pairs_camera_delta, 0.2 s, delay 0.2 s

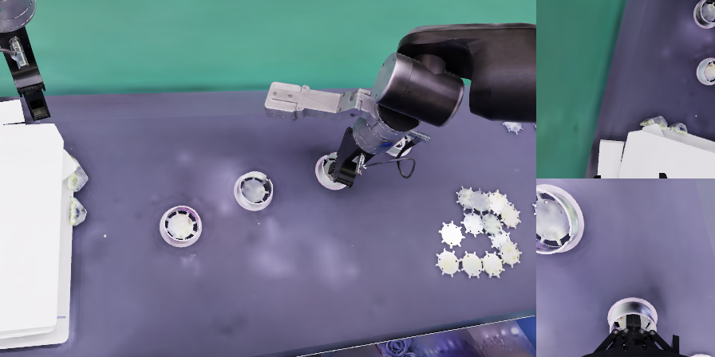R 102 -14 825, -24 32 92, 27 -89 38, 0. L -261 -107 590, -24 31 92, 40 89 -20, 68. Camera 740, 24 -32 -92

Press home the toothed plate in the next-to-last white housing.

R: position x=+12 y=-12 z=-20 rotation rx=-0.4 ry=+0.6 rz=+1.4 grip=+38 | L: rotation rx=+0.1 ry=+0.0 rz=+0.0 grip=+1
